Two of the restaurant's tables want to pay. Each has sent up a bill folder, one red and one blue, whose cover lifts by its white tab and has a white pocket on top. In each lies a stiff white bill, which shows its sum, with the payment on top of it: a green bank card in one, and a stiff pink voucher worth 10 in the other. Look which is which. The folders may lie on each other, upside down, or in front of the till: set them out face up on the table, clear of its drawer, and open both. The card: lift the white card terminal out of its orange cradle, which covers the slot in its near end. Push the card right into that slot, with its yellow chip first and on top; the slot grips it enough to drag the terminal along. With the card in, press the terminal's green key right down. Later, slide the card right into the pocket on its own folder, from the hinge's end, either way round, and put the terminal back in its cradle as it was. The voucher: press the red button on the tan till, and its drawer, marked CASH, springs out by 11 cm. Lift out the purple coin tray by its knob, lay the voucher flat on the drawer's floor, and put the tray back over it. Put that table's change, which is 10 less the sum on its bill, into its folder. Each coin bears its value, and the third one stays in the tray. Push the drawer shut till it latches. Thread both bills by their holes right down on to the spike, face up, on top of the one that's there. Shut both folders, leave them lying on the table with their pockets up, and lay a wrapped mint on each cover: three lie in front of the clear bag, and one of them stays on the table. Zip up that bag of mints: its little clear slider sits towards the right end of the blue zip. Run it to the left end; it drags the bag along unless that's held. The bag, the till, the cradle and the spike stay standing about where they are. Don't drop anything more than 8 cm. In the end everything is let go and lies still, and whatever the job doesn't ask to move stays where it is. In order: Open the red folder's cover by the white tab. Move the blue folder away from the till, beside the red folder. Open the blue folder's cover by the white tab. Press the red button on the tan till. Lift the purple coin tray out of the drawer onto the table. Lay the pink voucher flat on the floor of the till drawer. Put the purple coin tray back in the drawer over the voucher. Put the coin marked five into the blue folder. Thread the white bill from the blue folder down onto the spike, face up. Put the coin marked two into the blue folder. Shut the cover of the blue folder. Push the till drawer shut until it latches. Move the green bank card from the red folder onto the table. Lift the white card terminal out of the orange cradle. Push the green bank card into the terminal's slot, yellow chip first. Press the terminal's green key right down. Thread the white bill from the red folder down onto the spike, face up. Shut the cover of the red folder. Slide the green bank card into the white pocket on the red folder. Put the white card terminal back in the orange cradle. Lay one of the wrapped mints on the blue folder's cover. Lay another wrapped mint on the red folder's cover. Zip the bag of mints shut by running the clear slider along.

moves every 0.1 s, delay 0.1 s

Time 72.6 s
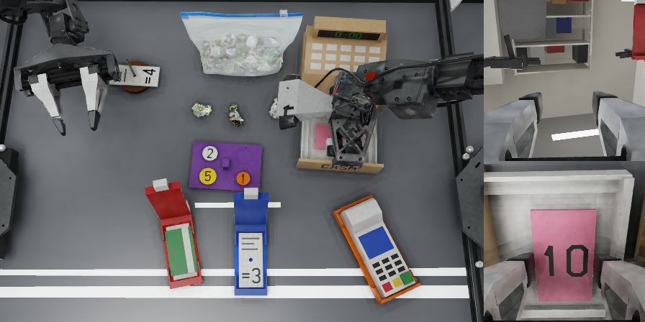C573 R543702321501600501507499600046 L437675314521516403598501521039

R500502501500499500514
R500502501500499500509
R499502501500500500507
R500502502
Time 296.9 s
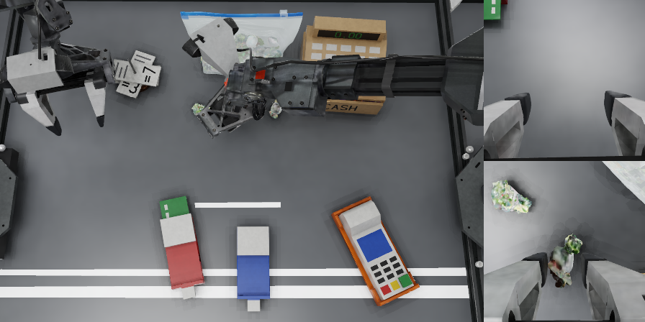C573 R497697333485597520581500559026 L438675315511581442402498478058

R502486458500507500490 L525508506510494506500
R504493453500507499490 L526507505511494506500
R505496453500507498490 L525507506511493506500
R505497455500508499490 L526505507511493505500
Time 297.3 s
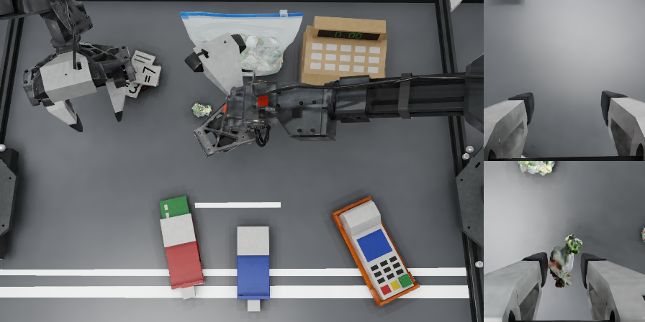C573 R497692321486597521587502549026 L446678318509588453405494469053

R505498468500505499490 L519504504508496503500
R505498468500505499490 L518504504508495503500
R505497465500507499490 L520504505509494505500
R506497459500508499490 L525505506511493505500
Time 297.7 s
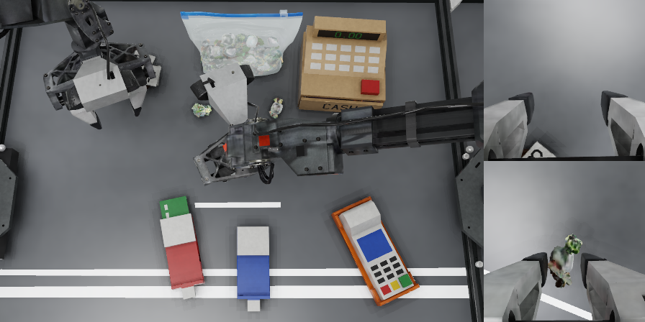C573 R499691309488597522592502540026 L452680321507593463408492461053

R504497466501504499490 L519503503508496503500
R504499466501504498490 L519503504508496503500
R504501464500507498490 L521503506509494505500
R504501459500509498490 L526503508511493505500
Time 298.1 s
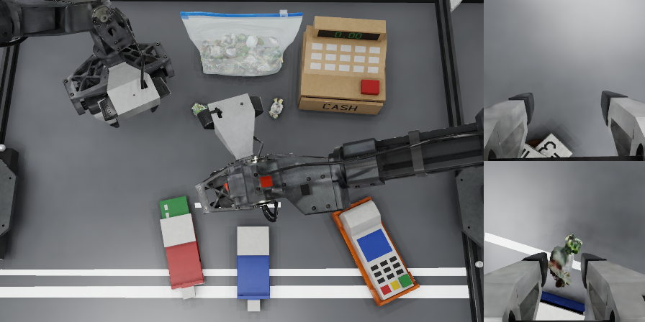C573 R500691298491597523594502533026 L458682322504596471412490454053

R501502467501505498490 L520502503509496503500
R502502466500505498490 L519502504509496503500
R503501464500507499490 L522502506510495504500
R504501459500509499490 L526503507511494504500
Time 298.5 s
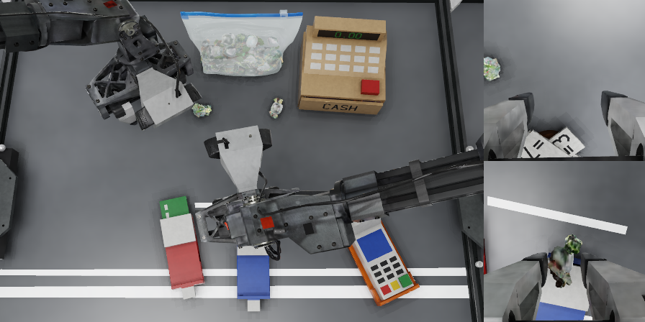C573 R501690285494597523598501521026 L465684325499599483417490445053

R503503467501505498490 L520501503508496502500
R503503467501505498490 L519500504509496503500
R503501464500507498490 L522500506511494504500
R503501460500509498490 L526502506512493504500
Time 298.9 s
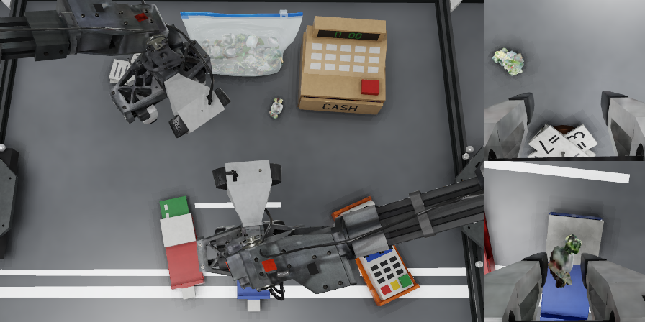C573 R502689275495597524599502513026 L471685327495600492421491439053

R503503469500504498490 L519500503508497502500
R504514479501502498490 L521500505509496503500
R504522487501502498490 L523501507510493504500
R503525490501502498490 L526501506511493504500
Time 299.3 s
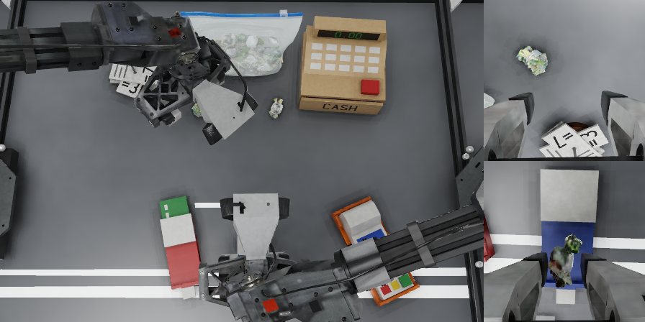C573 R504689265498597523600501505026 L477687330489599502427493432053

R503519493 L518498501508497502500
R504512495 L512501501506499501500
R504509497 L508504504504499500500
R503507498 L507506504504498500500
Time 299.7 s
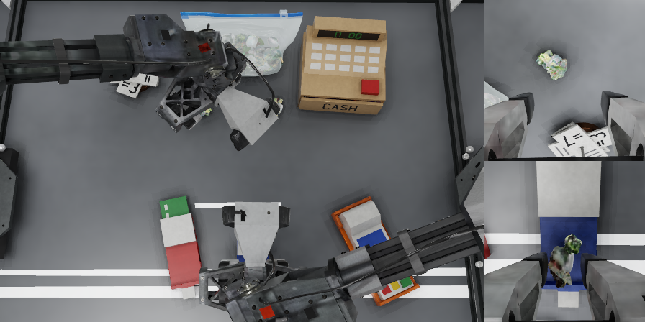C573 R503694263498597523600501502026 L482690332483598510432496427053

R504507499 L506504503504498499500
R504507499 L506502502504499499500
R504507499 L507501502503500499500
R503507498 L507502501503500499500
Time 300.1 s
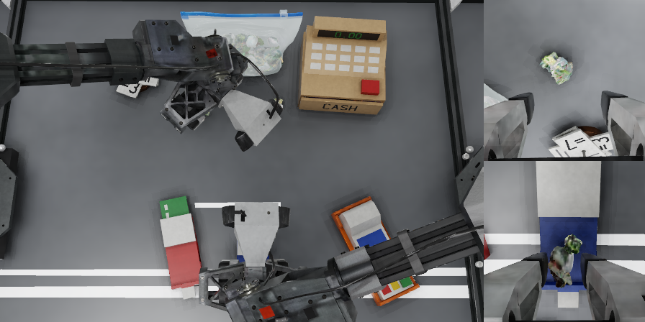C573 R503694263498597523600501502026 L483694333480597512434496425053

R504507499 L507502502503499499500
R503505498 L506499501503500498500
R503504498 L507496500503500498500
R503504499 L506493499502501497500
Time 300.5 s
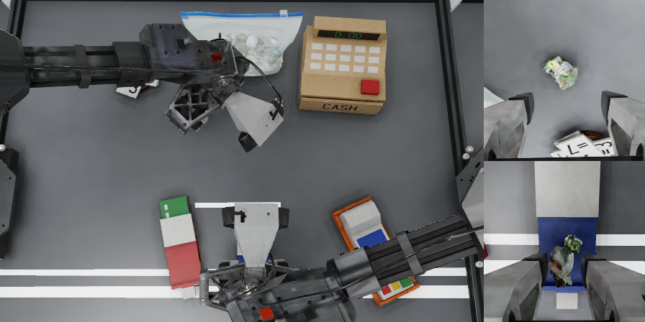C573 R504695263499597523600501502026 L483696334479597513435496424053

R503504499 L505494498
R503504498 L505493498
R503504499 L505494498
R502503499 L504494498
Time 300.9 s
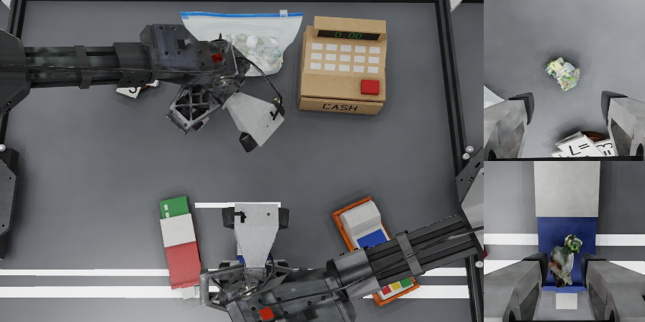C573 R504695263499597524600501502026 L483696334480597514435497424053

R501503500 L505493498
R501502500 L504494498
L505493498
R501502500 L504494497
L504493498
R501502500 L504493497
L505493498
L504494498
L504494498
L504494498
